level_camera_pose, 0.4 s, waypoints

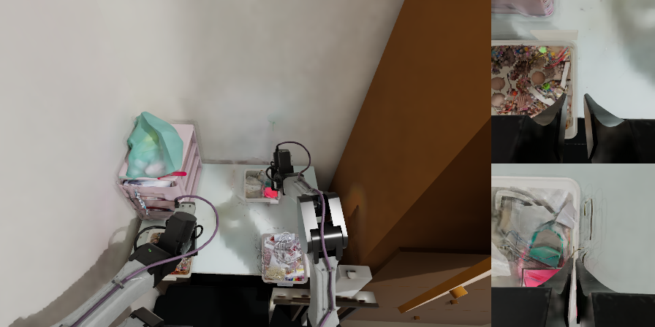R 130 832 631, 1 72 69, 100 -1 -1, 3. L -184 766 351, 2 72 70, 100 1 -3, 19. Camera 868, 0 74 67, 100 1 0
R533708408501572569600499499003 L454692338502572570600501497019

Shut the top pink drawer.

R534708414503569572600499497000 L454692338502572570600501497020
